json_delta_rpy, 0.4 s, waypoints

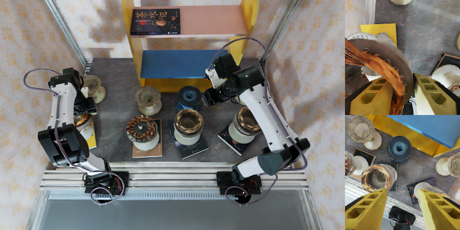R 272 -174 282, 35 16 -92, 43 -90 0, 56. L 261 385 172, 5 5 -100, 30 -95 -4, 33. Camera -177 -13 949, 48 1 -87, 0 -100 -1

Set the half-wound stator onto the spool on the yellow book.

{"right": {"position": {"x": -0.3, "y": -0.2, "z": 0.2}, "rotation": {"roll": 0.0, "pitch": 0.0, "yaw": -0.1}, "grip": 0.60}, "left": {"position": {"x": -4.9, "y": 44.7, "z": 14.0}, "rotation": {"roll": -1.4, "pitch": -4.0, "yaw": -10.1}, "grip": 0.00}}
